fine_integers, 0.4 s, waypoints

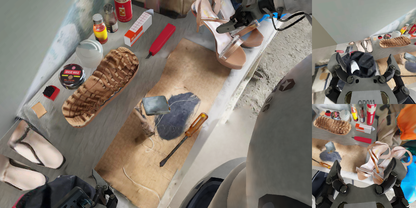R 353 -344 177, 77 22 -59, 27 -96 0, 126. L 358 246 232, 96 -13 -24, -14 -99 -3, 126. Camera 142 262 869, 26 -37 -89, -82 -57 0
35301,-34371,17674,-26719,-3678,-13495,12620,35812,24563,23246,24171,-2049,18933,12620

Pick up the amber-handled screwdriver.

35281,-34029,18310,-25603,-6363,-14915,11261,35339,21199,22360,23922,-4669,17348,11481
